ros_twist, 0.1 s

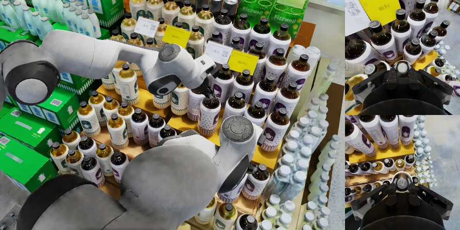R 420 -383 210, 34 -6 -94, -18 -98 0, 28. L 671 -191 217, 46 -34 -82, -60 -80 0, 28. Camera -91 -405 996, 58 30 -76, 46 -89 1

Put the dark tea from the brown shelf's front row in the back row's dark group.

right_twist: {linear: {x: 0.000, y: 0.000, z: 0.000}, angular: {x: 0.00, y: 0.00, z: 0.00}}
right_gripper: {position: 0.000}
left_twist: {linear: {x: 0.000, y: 0.000, z: 0.000}, angular: {x: 0.00, y: 0.00, z: 0.00}}
left_gripper: {position: 0.005}
